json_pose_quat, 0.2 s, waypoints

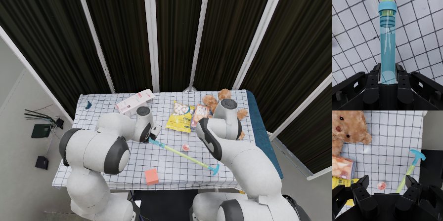R 362 -271 236, -1 1 -100, -100 1 1, 76. L 429 105 81, 0 0 -100, -90 44 0, 27. Camera -103 -13 1211, 56 0 -83, 0 -100 0
{"right": {"position": [0.362, -0.271, 0.236], "rotation": [0.001, 0.705, -0.709, -0.005], "gripper": 0.076}, "left": {"position": [0.429, 0.105, 0.081], "rotation": [0.002, 0.529, -0.848, 0.001], "gripper": 0.027}}

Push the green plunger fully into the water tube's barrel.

{"right": {"position": [0.372, -0.279, 0.215], "rotation": [-0.003, 0.700, -0.714, -0.006], "gripper": 0.068}, "left": {"position": [0.423, 0.107, 0.081], "rotation": [0.000, 0.565, -0.825, -0.002], "gripper": 0.000}}
